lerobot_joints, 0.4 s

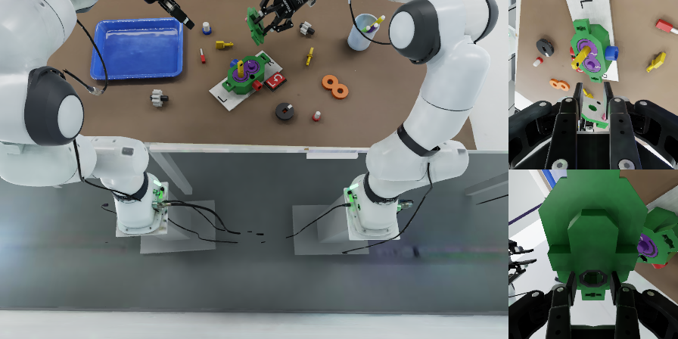R joints 2 26 18 -100 57 96 -2, 479 -9 176, -50 77 -38, -29 -57 -77, 41. L joints -5 -22 -7 -132 -40 106 -120, 413 206 257, -8 -58 -81, 79 46 -41, 25. Camera -281 14 1001, 31 -1 -95, 1 -100 1
{"right_j1.pos": 1.7, "right_j2.pos": 25.9, "right_j3.pos": 17.5, "right_j4.pos": -100.1, "right_j5.pos": 57.3, "right_j6.pos": 96.2, "right_j7.pos": -2.2, "right_grip.pos": 46, "left_j1.pos": -5.4, "left_j2.pos": -21.8, "left_j3.pos": -7.4, "left_j4.pos": -132.0, "left_j5.pos": -39.8, "left_j6.pos": 106.1, "left_j7.pos": -120.4, "left_grip.pos": 28}

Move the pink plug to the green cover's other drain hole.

{"right_j1.pos": 8.6, "right_j2.pos": 36.6, "right_j3.pos": 12.9, "right_j4.pos": -80.1, "right_j5.pos": 36.9, "right_j6.pos": 96.3, "right_j7.pos": 4.6, "right_grip.pos": 1, "left_j1.pos": -2.1, "left_j2.pos": -25.1, "left_j3.pos": -9.2, "left_j4.pos": -131.5, "left_j5.pos": -29.5, "left_j6.pos": 105.1, "left_j7.pos": -125.8, "left_grip.pos": 27}
